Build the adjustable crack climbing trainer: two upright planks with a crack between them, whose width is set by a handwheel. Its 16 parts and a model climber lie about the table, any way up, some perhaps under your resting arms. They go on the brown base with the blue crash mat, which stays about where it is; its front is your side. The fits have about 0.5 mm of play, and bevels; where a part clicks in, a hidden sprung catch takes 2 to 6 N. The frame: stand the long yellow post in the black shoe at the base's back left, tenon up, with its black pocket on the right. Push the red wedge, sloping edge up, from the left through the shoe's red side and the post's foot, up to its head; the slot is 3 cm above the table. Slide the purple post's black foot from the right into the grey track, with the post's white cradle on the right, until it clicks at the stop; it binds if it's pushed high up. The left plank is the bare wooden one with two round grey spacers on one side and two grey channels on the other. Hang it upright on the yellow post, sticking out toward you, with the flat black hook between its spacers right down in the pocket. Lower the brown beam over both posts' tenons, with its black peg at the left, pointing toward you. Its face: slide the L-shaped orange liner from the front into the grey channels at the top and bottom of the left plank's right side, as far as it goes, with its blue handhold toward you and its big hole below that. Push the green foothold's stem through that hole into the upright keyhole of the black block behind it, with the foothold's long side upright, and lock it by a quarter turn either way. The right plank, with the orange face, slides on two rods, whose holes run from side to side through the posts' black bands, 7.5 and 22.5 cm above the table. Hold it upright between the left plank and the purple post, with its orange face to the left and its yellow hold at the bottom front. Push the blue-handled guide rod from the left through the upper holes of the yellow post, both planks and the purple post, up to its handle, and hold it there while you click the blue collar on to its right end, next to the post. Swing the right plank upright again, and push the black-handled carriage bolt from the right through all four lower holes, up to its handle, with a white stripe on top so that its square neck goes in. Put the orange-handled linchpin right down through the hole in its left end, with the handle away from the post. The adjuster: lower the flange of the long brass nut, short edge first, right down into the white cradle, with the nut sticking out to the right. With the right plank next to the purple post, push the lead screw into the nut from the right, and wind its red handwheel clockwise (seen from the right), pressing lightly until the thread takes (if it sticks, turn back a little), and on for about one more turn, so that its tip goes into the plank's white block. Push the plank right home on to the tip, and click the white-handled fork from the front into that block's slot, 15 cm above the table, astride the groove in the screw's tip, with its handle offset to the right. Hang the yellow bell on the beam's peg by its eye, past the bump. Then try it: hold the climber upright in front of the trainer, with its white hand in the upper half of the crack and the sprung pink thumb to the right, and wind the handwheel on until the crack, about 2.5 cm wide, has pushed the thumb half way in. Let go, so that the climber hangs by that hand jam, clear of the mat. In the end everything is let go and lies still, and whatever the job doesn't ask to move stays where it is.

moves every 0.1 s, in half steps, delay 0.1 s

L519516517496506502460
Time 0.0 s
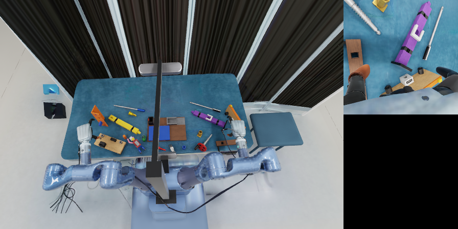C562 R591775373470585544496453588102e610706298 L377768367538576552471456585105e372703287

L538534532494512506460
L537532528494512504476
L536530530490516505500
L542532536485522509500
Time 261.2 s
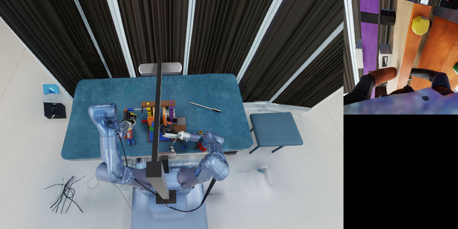C562 R487784387471485594405516473018e559740338 L424759399476472593494596528018e432665341

L500500500500500500490
hold
hold
hold
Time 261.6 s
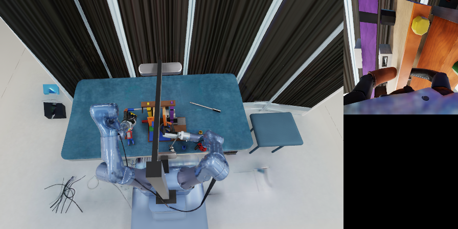C562 R487784387471485594405516473018e559741338 L424759399477472593494596528018e433665341

hold
R502500500504500502490
R504500500508500504490
R504500502 L506498500
R500500500500500500490 L500500500
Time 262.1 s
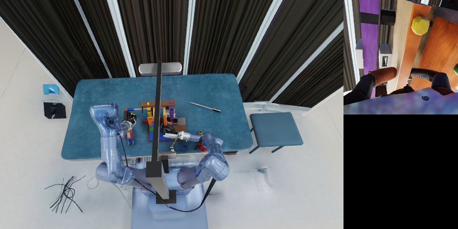C562 R488785387470483594405516473018e559742336 L424759399477472593494596527018e433665341

hold
R499500490
R502502492
R500502496
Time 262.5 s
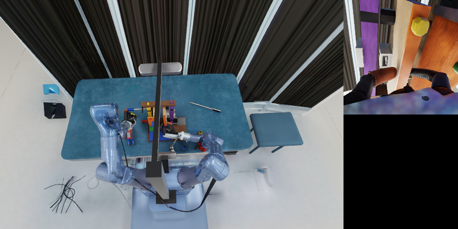C562 R488784386471483594405516474018e559742337 L424759399477472593494596528018e433665342

hold
hold
L506500500
L512500501500502500490
L518500501500506500490
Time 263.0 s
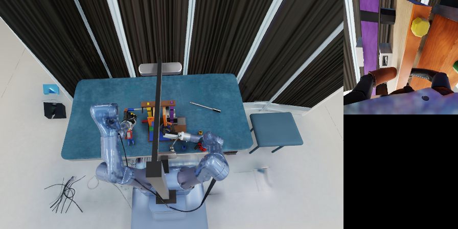C562 R488784386471483594405516474018e559742337 L424759399476472593494596528018e433665342

L518500501500508498490
L522500501500506498490
L528500502
L534500502
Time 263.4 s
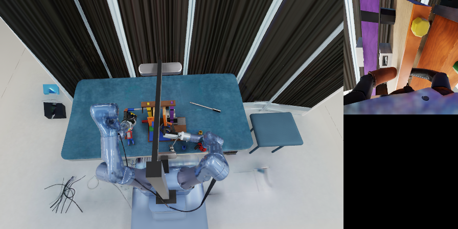C562 R488784386471483594405516474018e559742337 L424759399476471593493596528018e434665342

L500500500500500500490
hold
hold
hold
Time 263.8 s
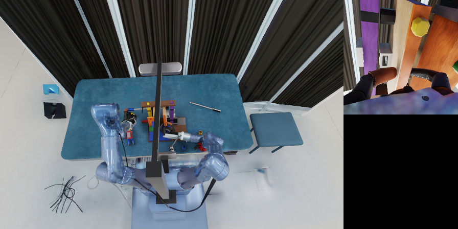C562 R488784386471483594405516474018e559742337 L424759399476471593493596528018e434665342

hold
R500502500504498504490
R500502500510498507490
R500500500500500500490 L500500500
R500500500500500500490
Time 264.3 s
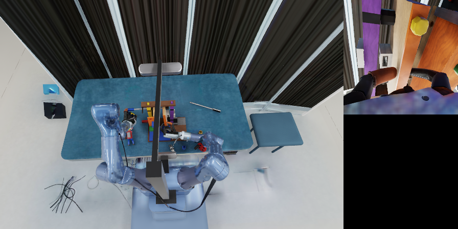C562 R488785387470483594405517473018e559742337 L424759400477471593493596528018e434665342

hold
hold
hold
hold
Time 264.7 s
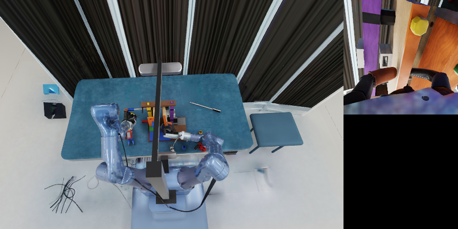C562 R488785387470482594405518473018e559742337 L424759400477471593494596528018e434667343

L500502496512500501490
L498502492526500499490
L498504492518498499490
L498504494
L498504496
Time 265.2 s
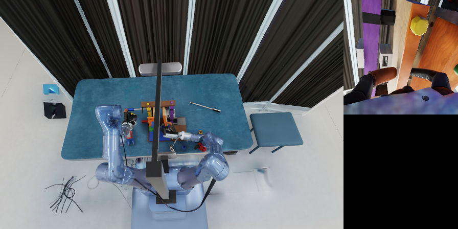C562 R488785387470482594405518473018e559742337 L424759399476461589494592539018e434674346

L498504496
L498504496
L498504498
L498504498
L498504496
L504504496
L512504499
L516504499
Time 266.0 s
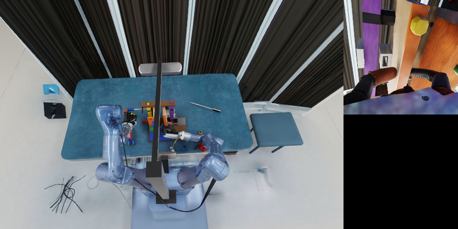C562 R488785387470482594405518473017e559742337 L424759399475460588493592539018e435675346

L516504499
L522504499
L528504500498506500490
L532504500498508498490
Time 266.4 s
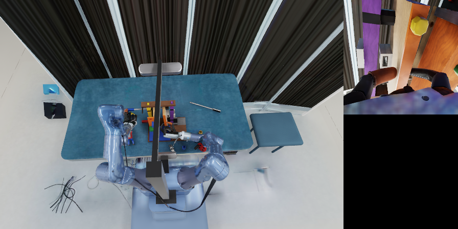C562 R488785387470482594405518473017e559742336 L424759399474460588491592539018e437674346

L500500500500500500490
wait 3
R498498500502500506490
R496496500503502510490
R496496500504502508490 L506500500
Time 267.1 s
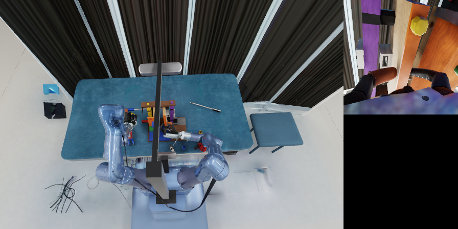C562 R489785388469481593406519472018e558744335 L424759399474460588491592539018e437674346

R500500500500500500490 L500500500
R500500500500500500490
R504502506
hold
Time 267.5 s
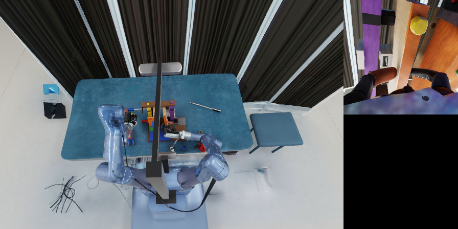C562 R489785388469480593406518472018e557745334 L424759399474460588492592539018e437675346

hold
hold
L500500498504500500490
L500500496508502498490
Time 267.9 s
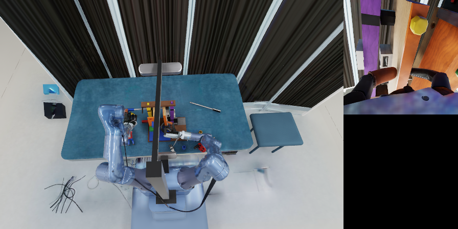C562 R489785388469480593406518472018e557746333 L424759399474460588492591540018e437675346

L500502496506502498490
hold
hold
hold
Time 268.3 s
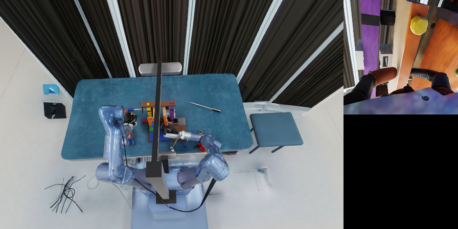C562 R488785388469480593406518472018e557746333 L424759399475457587492590542018e436678347

hold
L506502500
L512502501
L518502501
L522500501500504498490
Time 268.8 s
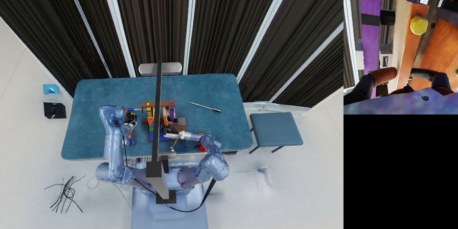C562 R489785388469480593406518472018e557746333 L424759399473457586491590542018e437678347

L528502502500510494490
L532502502500510494490
L536500502498508498490
L500500500500500500490
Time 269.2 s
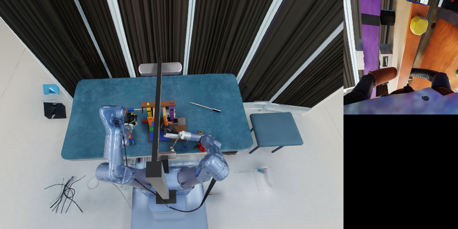C562 R489785388469480593406518472018e557746333 L424759399473457586492590542018e437678347

hold
hold
hold
hold
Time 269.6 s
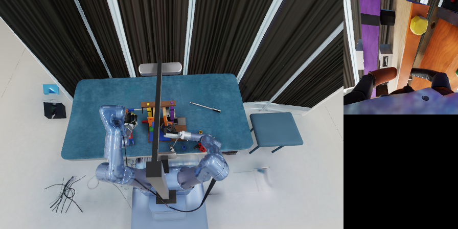C562 R489785388469480593406518472017e557746333 L424759398473457586492590542018e437678347

R498496496498502504490
R494494492496504508490
R494492494495504510490
R498496502 L506500500
